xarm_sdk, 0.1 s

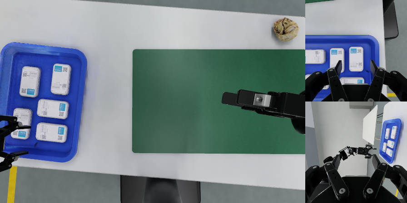R 323 -93 367, 14 99 -7, 0 -7 -100, 76. L 195 378 150, -2 -35 -94, -100 7 0, 67. Camera 307 31 695, 1 1 -100, 4 -100 -1
right.set_servo_cartesian([323.1, -93.1, 367.4, -93.8, -0.8, -8.2])
right.set_gripper_position(736)
left.set_servo_cartesian([194.6, 378.3, 149.8, -179.9, -20.3, -94.2])
left.set_gripper_position(648)

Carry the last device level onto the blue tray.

right.set_servo_cartesian([323.1, -93.1, 367.5, -93.8, -0.8, -8.2])
right.set_gripper_position(734)
left.set_servo_cartesian([194.4, 379.3, 147.9, -180.1, -20.1, -94.1])
left.set_gripper_position(641)
